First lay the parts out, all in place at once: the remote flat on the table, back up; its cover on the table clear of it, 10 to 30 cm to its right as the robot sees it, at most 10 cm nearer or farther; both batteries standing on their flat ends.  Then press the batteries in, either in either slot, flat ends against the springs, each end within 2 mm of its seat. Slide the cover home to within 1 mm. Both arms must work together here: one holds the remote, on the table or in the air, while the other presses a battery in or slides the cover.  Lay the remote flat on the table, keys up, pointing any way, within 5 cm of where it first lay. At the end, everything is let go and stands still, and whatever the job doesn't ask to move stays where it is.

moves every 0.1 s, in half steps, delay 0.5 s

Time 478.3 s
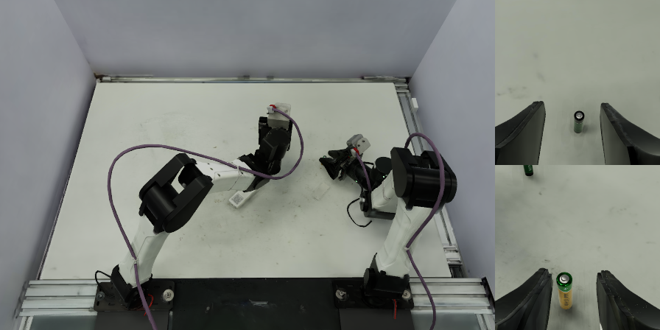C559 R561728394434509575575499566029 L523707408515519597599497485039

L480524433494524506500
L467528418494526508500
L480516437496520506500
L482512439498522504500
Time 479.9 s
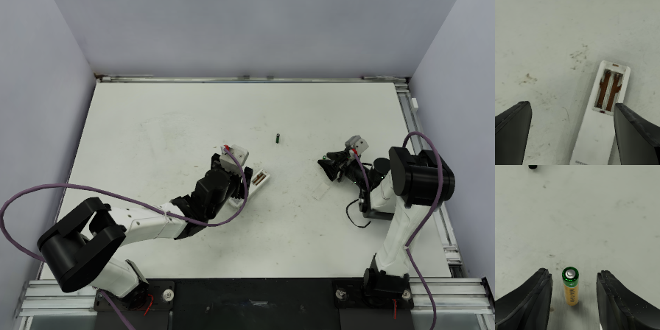C559 R560730394433510574574501567029 L497710370543531585589500455058

L460550433487522515500
L449562423485524519500
L458554435485520517500
L465554444485518517500
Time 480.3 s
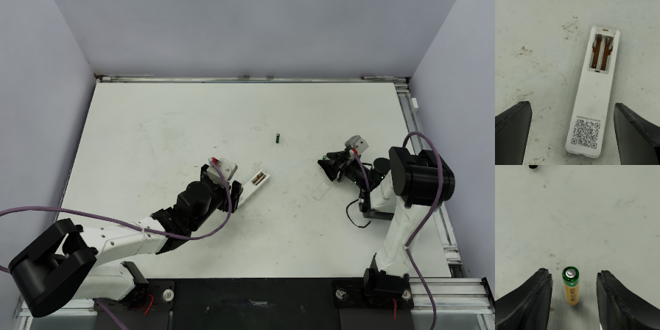C559 R560730394433510574574501567029 L491710359552530580584499446058

L469560448483516519500
L467564448483516519500
L471558454483514519500
L476556460485512517500
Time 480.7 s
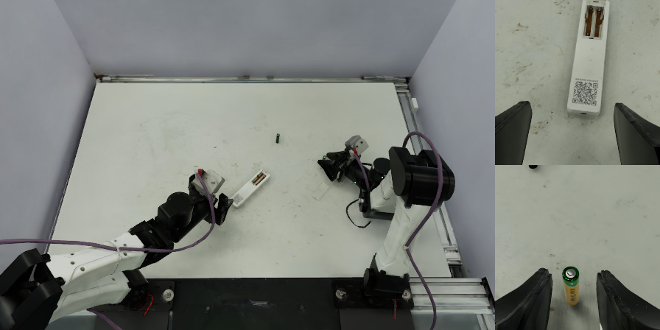C559 R560730394433510574574501567029 L485710351558530575579499439058

L480556465485512519500
L480558467485510517500
L482552471485510517500
L482548473485508515500
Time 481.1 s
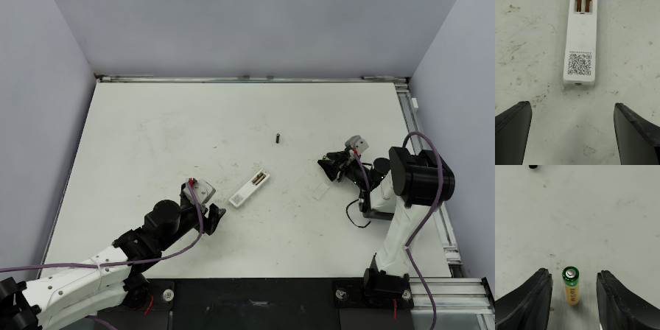C559 R560730394433510574574501567029 L482711346562531572576498435058

L484548473485508515500
L486548475487508515500
L489548479487506515500
L491546485487504515500
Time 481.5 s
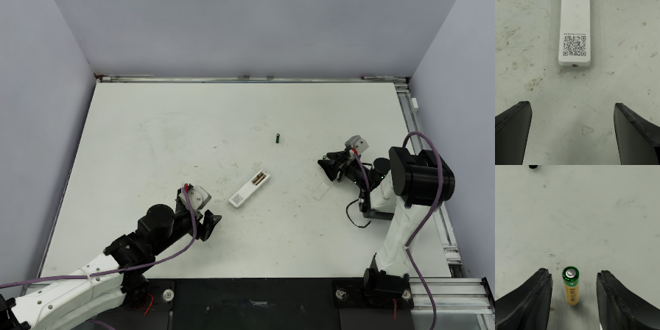C559 R560730394433510574574501567029 L479712342564533569574499432058

L493544488487504513500
L495538490489504513500
L495536490491504511500
L495534492491502511500
